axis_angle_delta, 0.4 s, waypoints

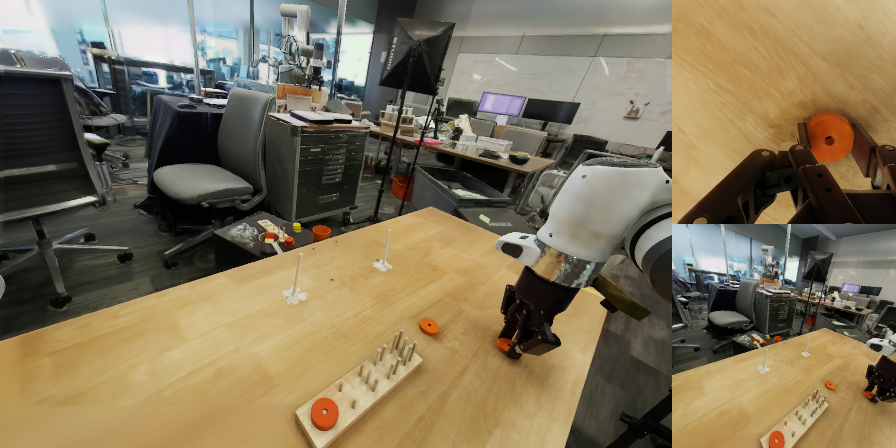R 427 47 14, 1 0 -100, -68 73 -1, 36. Camera 380 560 399, 67 -60 -45, -61 -78 12

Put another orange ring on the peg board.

position: -0.2 -0.1 1.2; rotation: -0.34 0.82 0.46 0.1; gripper: 0.0
